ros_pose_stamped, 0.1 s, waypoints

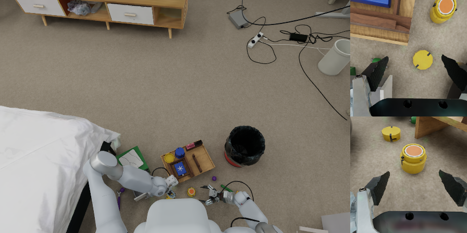R 293 -162 43, 23 83 -50, 96 -27 0, 85. L 318 34 129, 14 -22 -97, -86 -51 -1, 90. Camera 46 -5 1562, 50 0 -87, -3 -100 -1
right_pose: {position: {x: 0.2930, y: -0.1623, z: 0.0432}, orientation: {x: -0.690, y: -0.525, z: -0.397, w: 0.303}}
right_gripper: {position: 0.0853}
left_pose: {position: {x: 0.3184, y: 0.0344, z: 0.1294}, orientation: {x: 0.861, y: -0.491, z: 0.115, w: 0.062}}
left_gripper: {position: 0.0904}

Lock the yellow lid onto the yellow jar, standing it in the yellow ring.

right_pose: {position: {x: 0.2922, y: -0.1618, z: 0.0430}, orientation: {x: -0.690, y: -0.524, z: -0.396, w: 0.303}}
left_pose: {position: {x: 0.2986, y: 0.0415, z: 0.1143}, orientation: {x: 0.849, y: -0.513, z: 0.105, w: 0.069}}
left_gripper: {position: 0.0902}
